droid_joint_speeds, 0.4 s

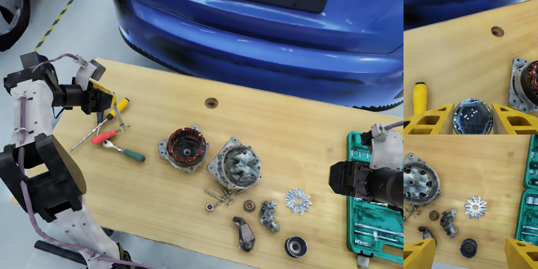R joints -1 81 97 -80 -9 -8, 303 -209 307, 45 16 -88, 18 -98 -8, 57. L joints 39 120 108 -64 51 56, 430 417 198, 62 -50 -61, -48 -85 21, 29. Camera 47 37 824, 46 12 -88, 26 -97 0

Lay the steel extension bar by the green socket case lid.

[0.10, 0.07, 0.01, 0.10, -0.19, -0.05, 0.41, -0.20, -0.02, 0.14, -0.31, 0.01, -0.15, 1.00]
